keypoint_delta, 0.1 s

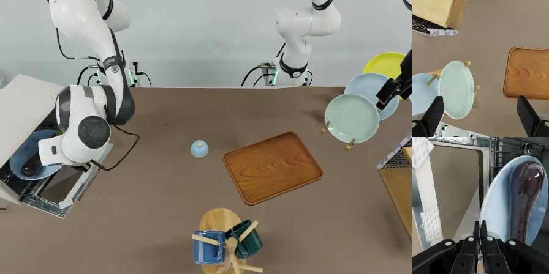R -422 787 471, -55 80 24, -75 -59 29, 4. L 515 584 549, 0 100 1, -90 1 -44, 86. Camera 901, 1 81 59, 100 -2 0

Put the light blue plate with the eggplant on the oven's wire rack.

R465504524492497493499502490 L500500500
